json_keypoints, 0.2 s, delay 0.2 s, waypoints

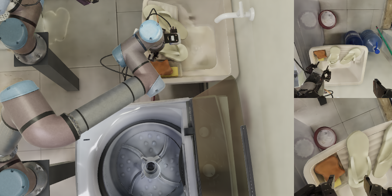R 598 229 829, 14 9 -99, 42 90 14, 58. L 377 362 1133, 51 1 -86, 0 100 1, 88. Camera 523 -193 2177, 1 15 -99, 100 -6 0
{"right": {"points": [581.3, 217.9, 947.1, 581.8, 193.9, 823.3, 614.1, 263.8, 834.3]}, "left": {"points": [316.2, 361.2, 1236.8, 377.3, 415.6, 1133.8, 377.1, 308.0, 1133.0]}}

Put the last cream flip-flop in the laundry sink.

{"right": {"points": [555.9, 210.7, 966.4, 557.8, 187.2, 842.3, 587.6, 259.3, 854.2]}}
